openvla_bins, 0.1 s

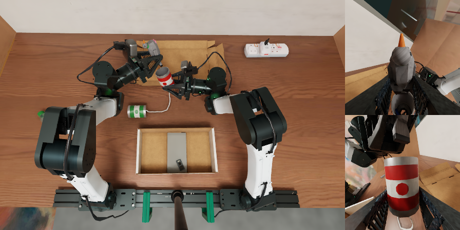R -20 -122 732, -99 -10 2, 10 -80 59, 52. L -52 -199 642, 84 -54 10, 46 61 -64, 37. Camera 790, 1 -32 -95

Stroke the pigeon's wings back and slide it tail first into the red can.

128 128 127 128 128 128 108 128 128 127 128 128 128 54
